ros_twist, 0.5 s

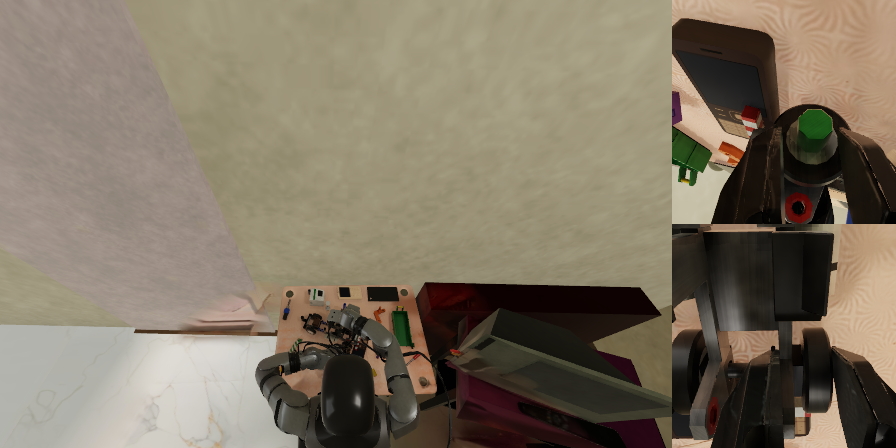R 306 -20 38, -1 0 -100, 94 -35 -1, 23. L 232 -6 34, 40 -41 -82, 32 90 -29, 25. Camera -55 50 1145, 64 0 -77, 2 -100 2

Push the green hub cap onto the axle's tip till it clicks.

right_twist: {linear: {x: 0.001, y: -0.002, z: 0.001}, angular: {x: 0.00, y: 0.00, z: -0.02}}
right_gripper: {position: 0.036}
left_twist: {linear: {x: -0.017, y: 0.017, z: 0.031}, angular: {x: 0.00, y: 0.01, z: 0.00}}
left_gripper: {position: 0.027}
